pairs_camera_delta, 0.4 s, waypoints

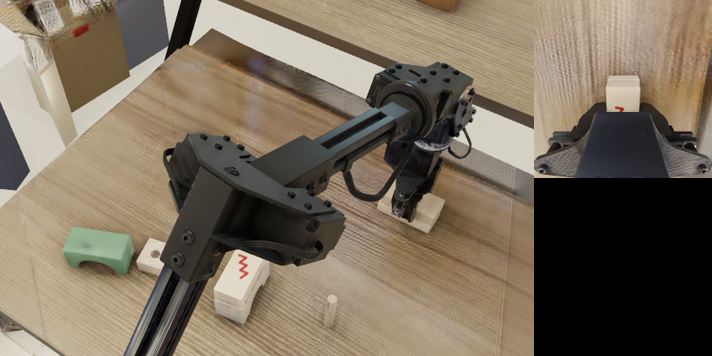R 154 20 704, -1 62 78, 54 -66 53, 28. Camera 591, 0 -63 -78

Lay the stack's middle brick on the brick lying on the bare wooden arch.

position x=-19 y=-5 z=-15 rotation rx=-0.7 ry=+2.4 rz=+3.7 grip=-28
